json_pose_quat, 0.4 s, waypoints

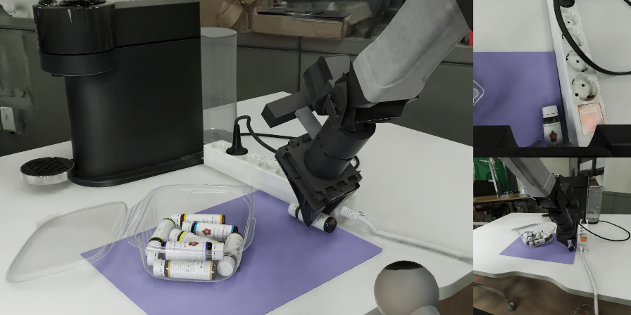R 510 -173 23, 61 -16 -77, -7 -99 15, 30. Camera -28 394 421, 74 -57 -37, -61 -79 0
{"arm": {"position": [0.510, -0.173, 0.023], "rotation": [0.083, 0.941, -0.009, 0.327], "gripper": 0.030}}

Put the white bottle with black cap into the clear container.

{"arm": {"position": [0.489, -0.165, 0.065], "rotation": [0.081, 0.941, -0.008, 0.327], "gripper": 0.000}}
